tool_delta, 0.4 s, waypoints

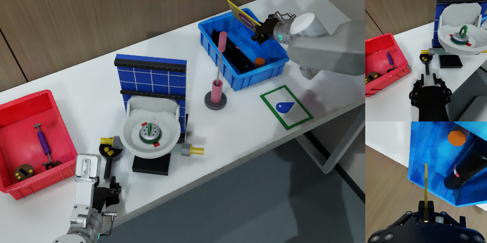R 213 682 774, -22 59 78, -70 46 -55, 4. L -176 789 367, 3 54 84, 100 1 -4, 31. Camera 830, 0 83 56, 100 0 0

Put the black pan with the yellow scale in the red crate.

R546528547503502498496 L500497499501500500501
